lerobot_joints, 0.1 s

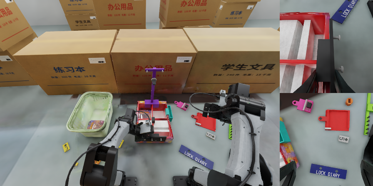R joints -24 75 94 -82 -1 -2, 251 -309 293, 42 -17 -89, -37 -93 -1, 98. L joints -12 83 49 -44 48 73, 231 21 109, -2 -76 -65, -100 2 0, 24. Camera -71 69 822, 68 1 -73, -1 -100 -2
{"right_j1.pos": -24.1, "right_j2.pos": 75.3, "right_j3.pos": 94.4, "right_j4.pos": -82.2, "right_j5.pos": -1.2, "right_j6.pos": -1.9, "right_grip.pos": 99, "left_j1.pos": -12.4, "left_j2.pos": 83.1, "left_j3.pos": 48.8, "left_j4.pos": -43.5, "left_j5.pos": 48.4, "left_j6.pos": 73.4, "left_grip.pos": 24}

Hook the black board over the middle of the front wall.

{"right_j1.pos": -24.1, "right_j2.pos": 75.3, "right_j3.pos": 94.4, "right_j4.pos": -82.2, "right_j5.pos": -1.2, "right_j6.pos": -1.9, "right_grip.pos": 100, "left_j1.pos": -12.1, "left_j2.pos": 83.8, "left_j3.pos": 47.3, "left_j4.pos": -41.0, "left_j5.pos": 49.0, "left_j6.pos": 74.5, "left_grip.pos": 12}
